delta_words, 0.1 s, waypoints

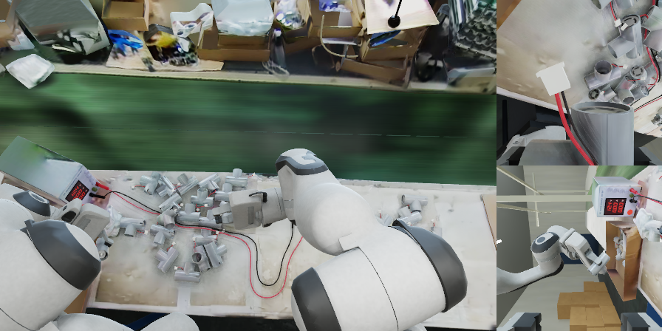R -84 878 285, -98 1 -21, 1 100 -1, 51. L -403 947 208, 70 64 -33, 64 -35 68, 55. Camera 1114, -1 90 44, 100 1 0

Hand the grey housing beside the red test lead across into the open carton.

R right 0 tipaway 0 open 1 L left 35 down 14 near 15 tipaway 8 cw 8 tipleft 8 close 6
